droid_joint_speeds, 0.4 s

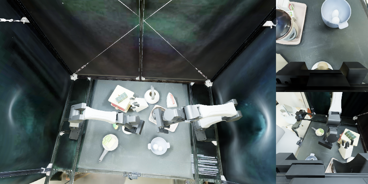R joints -1 75 81 -48 0 1, -43 -124 293, -10 74 -67, 99 12 -1, 74. L joints 9 112 80 -34 8 16, -17 41 53, -14 -40 -90, -95 32 0, 36. Camera -236 -22 1231, 40 1 -92, 1 -100 -1

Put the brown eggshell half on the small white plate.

[0.00, 0.00, 0.00, 0.00, 0.00, 0.00, 0.00, 0.00, 0.01, -0.02, 0.01, 0.00, 0.00, 0.55]
